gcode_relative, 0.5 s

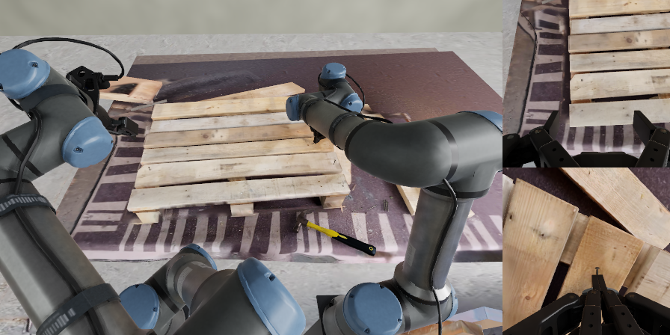R 639 -268 133, 0 0 -100, -88 -47 0, 1. L 377 355 417, 48 3 -88, 3 -100 -2, 88. Camera -130 -6 894, 64 1 -77, -1 -100 -2

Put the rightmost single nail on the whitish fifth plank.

T1 G91 G1 X-0.5 Y0.0 Z-1.8 A0.1 B-0.1 C0.0 S19.8
